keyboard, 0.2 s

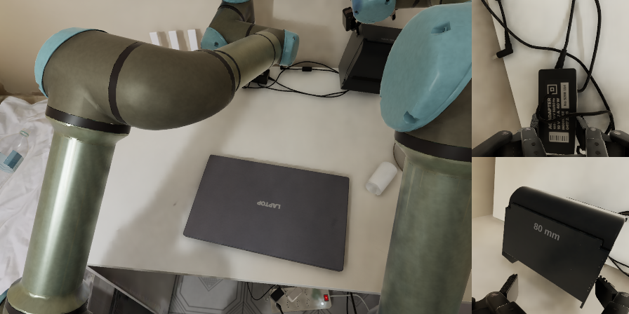R 338 544 795, 35 88 31, -91 41 -12, 88. L -3 715 832, 8 98 20, -36 21 -91, 44. Camera 740, -5 82 57, 100 6 0

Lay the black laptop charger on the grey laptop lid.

R> d3 r3 L> a1 r3 s2 x40
